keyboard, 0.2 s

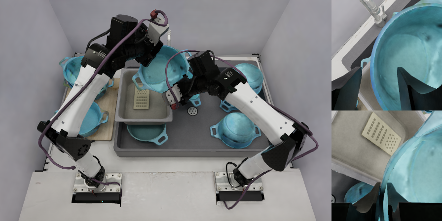R 34 670 471, -75 64 14, -42 -64 65, 9. L -51 558 571, 50 46 73, 69 30 -66, 46. Camera 975, 1 87 50, 100 -2 0

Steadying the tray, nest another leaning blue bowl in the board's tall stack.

R> x9 L> d3 f16 w9
